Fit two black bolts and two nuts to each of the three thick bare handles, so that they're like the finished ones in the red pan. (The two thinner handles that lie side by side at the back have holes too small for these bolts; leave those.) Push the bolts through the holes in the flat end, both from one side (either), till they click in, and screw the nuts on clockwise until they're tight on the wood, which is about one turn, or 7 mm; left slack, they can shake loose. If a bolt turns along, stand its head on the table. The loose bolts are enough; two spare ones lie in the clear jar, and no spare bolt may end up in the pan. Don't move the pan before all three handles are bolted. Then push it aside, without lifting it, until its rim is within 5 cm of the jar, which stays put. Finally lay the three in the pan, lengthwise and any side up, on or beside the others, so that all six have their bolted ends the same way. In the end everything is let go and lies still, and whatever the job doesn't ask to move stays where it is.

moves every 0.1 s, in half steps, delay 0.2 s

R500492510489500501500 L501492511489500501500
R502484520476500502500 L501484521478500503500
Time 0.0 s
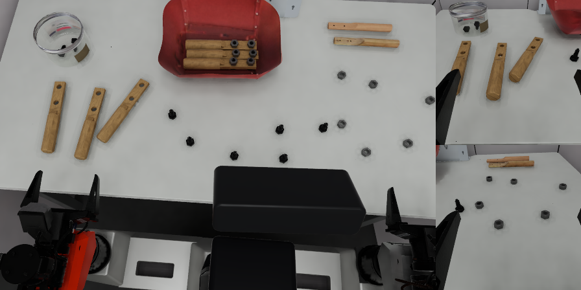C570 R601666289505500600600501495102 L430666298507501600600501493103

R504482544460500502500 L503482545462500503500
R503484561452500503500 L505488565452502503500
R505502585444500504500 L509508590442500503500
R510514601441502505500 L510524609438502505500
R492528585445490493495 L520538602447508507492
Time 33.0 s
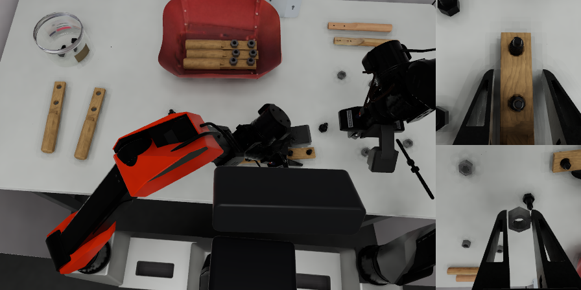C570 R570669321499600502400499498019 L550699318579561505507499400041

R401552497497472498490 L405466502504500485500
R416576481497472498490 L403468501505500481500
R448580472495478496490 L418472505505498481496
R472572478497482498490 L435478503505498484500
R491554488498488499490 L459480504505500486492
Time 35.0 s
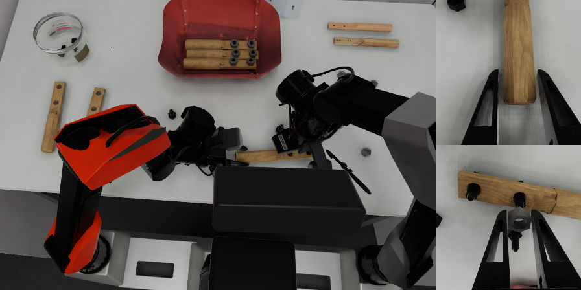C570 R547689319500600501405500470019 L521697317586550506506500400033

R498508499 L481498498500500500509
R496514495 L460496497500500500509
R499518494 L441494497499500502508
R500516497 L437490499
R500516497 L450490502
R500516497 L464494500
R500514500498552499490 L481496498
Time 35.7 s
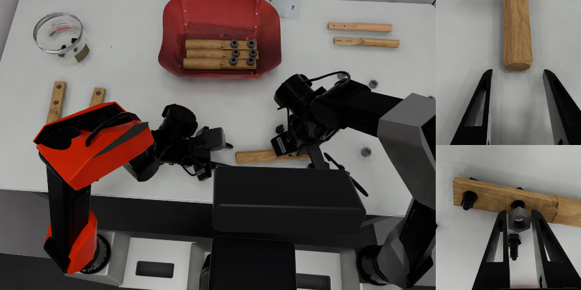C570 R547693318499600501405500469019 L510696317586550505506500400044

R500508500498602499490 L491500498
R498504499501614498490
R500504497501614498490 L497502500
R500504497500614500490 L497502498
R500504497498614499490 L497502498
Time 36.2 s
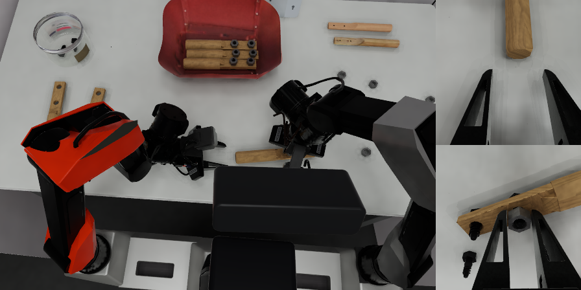C570 R546694318499600501413499550019 L508695317587550506506501400044

R498504499498614499490
R498504499498614499490
R500504500498614499490
R500504500498614499490
R500504500498614499490
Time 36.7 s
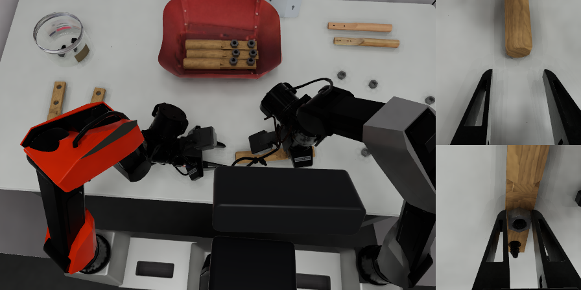C570 R546694318499600501507499600019 L508695316586550506506500400044

R500504500498616499490
R500504500498616499490
R499504502497614500490
R499504502497614500490
R500504500497618500490
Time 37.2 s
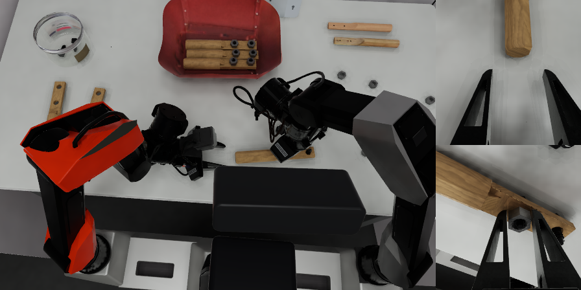C570 R546695318499600502592500540019 L507695316586550505506500400044

R500502500497566500490
R500502500497514500490
hold
hold
R500502500500546500508 L529506502
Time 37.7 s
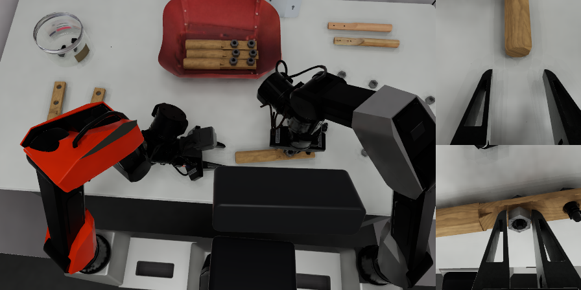C570 R546695318499600501599501490019 L507695316586550505506500400044

R500502500500590500500 L559510503
R500502500500602500500 L564514499500502500495
R500502500500602500500 L555516497500504500495
R500500500499600502500 L538514497500502500494
R500500500499600502500 L530512498500500500494
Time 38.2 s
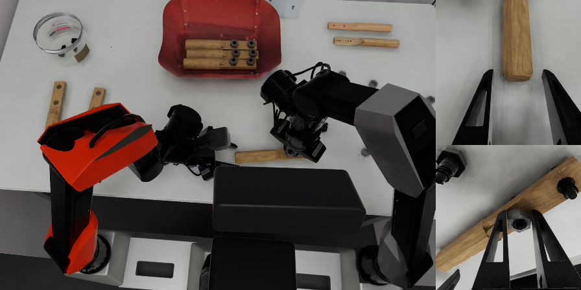C570 R546695318501600501567501426019 L517697317586550505506500400040

R502500501502602501500 L516508499499500502494
R500500500502602501500 L508504499
R500500500502602501500 L503502500
R501500498500602500500 L502502497
R502500501502558501515 L502502497
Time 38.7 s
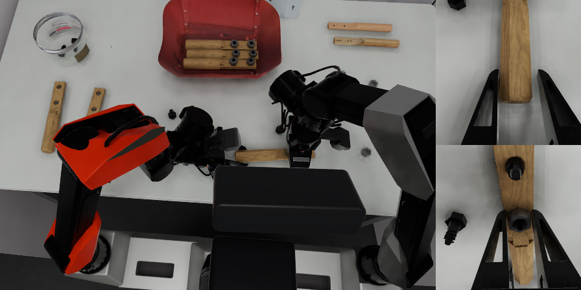C570 R546695318500600500477500403020 L520697317586550506507501400033

R502500501502512501515 L504502498
R504498501501500498510 L502502497
hold
hold
hold
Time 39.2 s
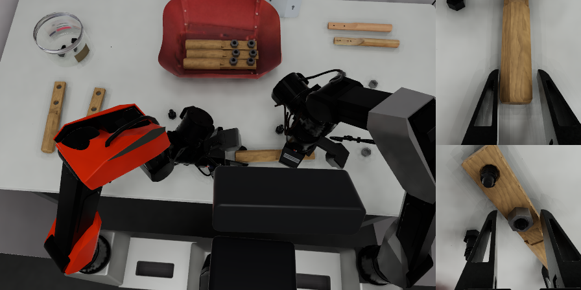C570 R546696318499600500453500412035 L520698317586550505506500400033

hold
R500498500500450500500
R500496500500398500500
R498498503500400500500
R495500504500416500500
R496502502499420502495
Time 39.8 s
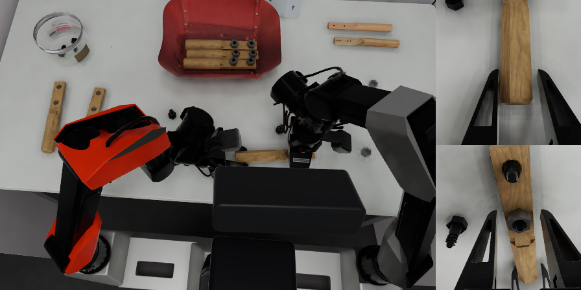C570 R547695318500600501508501400035 L520698316586550505506500400033

R496502502499420502495
R496500499499456502495
R496500499500490500500
hold
hold
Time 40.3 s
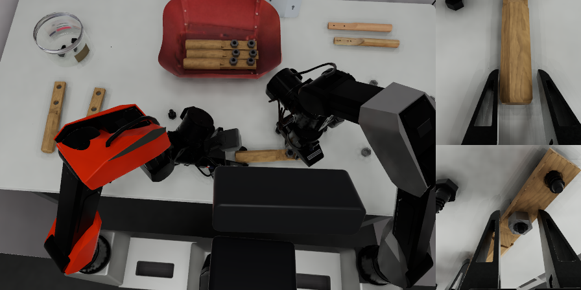C570 R547695318500600501554500416029 L520698316586550505506500400033

R496500499
hold
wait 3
R497500498500456500500
R494498495500414500500
R492500497500446500495
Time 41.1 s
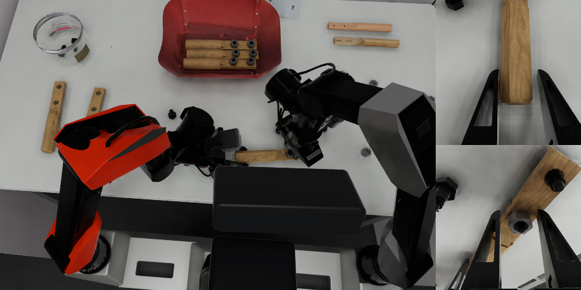C570 R546695318500600501565501424029 L520698316586550505506500400033

R496500499500488500495
R500500500500498500494
R500500500500500500494
R502500501500500500494
R502500501500500500495
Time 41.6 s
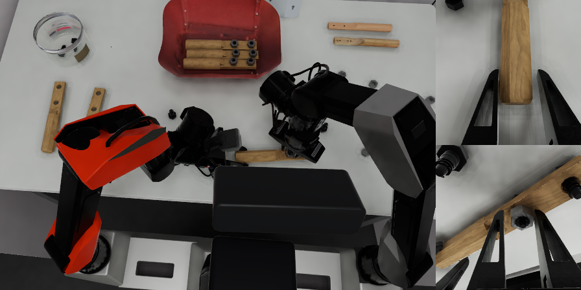C570 R545695317500600500582501442021 L520698316586550505506500400033

hold
hold
hold
R500500500500534500500
R500502500500568500500
R502502501502578501500
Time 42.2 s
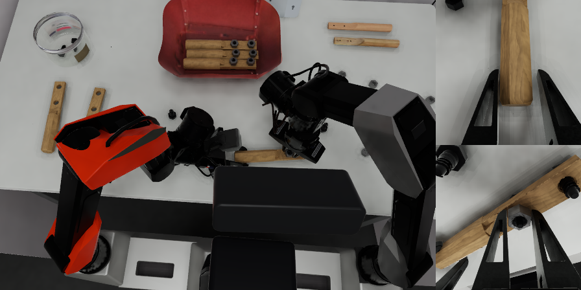C570 R545695317500600500576500435020 L520698317586550506506500400033

R500502503502580501507
R503502502500546500500
R504500501500510500500
R504500501
hold
